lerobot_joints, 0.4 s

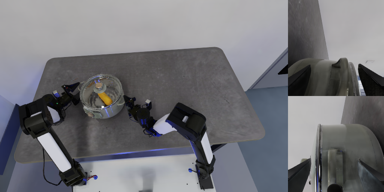R joints 52 118 48 66 19 90, 365 69 114, 84 53 -11, -9 -6 -99, 65. L joints 24 126 55 66 63 -88, 482 342 104, 77 -63 -5, 7 0 100, 65. Camera -100 -6 869, 54 -3 -84, -7 -100 -1
{"right_j1.pos": 52.4, "right_j2.pos": 118.0, "right_j3.pos": 47.6, "right_j4.pos": 66.1, "right_j5.pos": 19.3, "right_j6.pos": 90.1, "right_grip.pos": 74, "left_j1.pos": 24.1, "left_j2.pos": 125.5, "left_j3.pos": 55.3, "left_j4.pos": 66.2, "left_j5.pos": 62.6, "left_j6.pos": -87.9, "left_grip.pos": 74}

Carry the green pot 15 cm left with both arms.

{"right_j1.pos": 55.9, "right_j2.pos": 110.5, "right_j3.pos": 35.5, "right_j4.pos": 70.4, "right_j5.pos": 23.3, "right_j6.pos": 90.8, "right_grip.pos": 75, "left_j1.pos": 31.9, "left_j2.pos": 122.8, "left_j3.pos": 49.3, "left_j4.pos": 68.6, "left_j5.pos": 70.8, "left_j6.pos": -87.7, "left_grip.pos": 75}
